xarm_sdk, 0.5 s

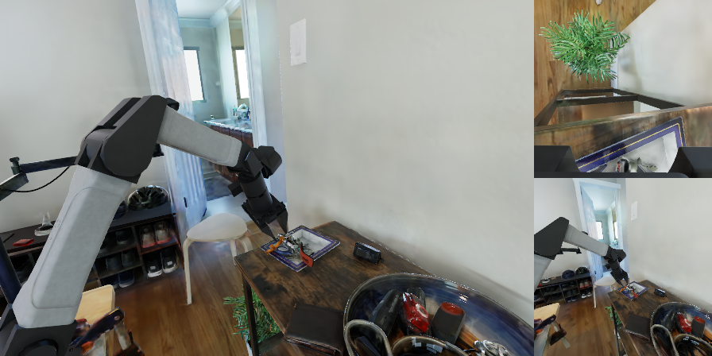R 474 185 49, 35 25 -90, 93 -2 36, 32. Camera 194 -357 410, 41 86 -31, 89 -45 -8
arm.set_servo_cartesian([474.3, 184.8, 48.5, 158.3, -14.1, 94.4])
arm.set_gripper_position(370)

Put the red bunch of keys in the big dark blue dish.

arm.set_servo_cartesian([477.6, 186.4, 47.5, 157.9, -14.4, 94.5])
arm.set_gripper_position(367)
